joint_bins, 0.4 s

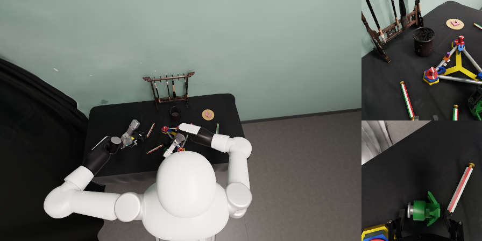R joints 71 17 -94 -78 3 -1 57, 364 95 41, -14 45 -88, 56 77 30, 69. L joints -99 80 121 -107 -71 21 -18, 447 256 152, 49 -50 -71, -71 -70 0, 25. Camera 0 -2 1267, 44 0 -90, -5 -100 -2

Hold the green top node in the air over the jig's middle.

125 124 126 133 126 127 125 254 128 128 128 128 128 128 128 91
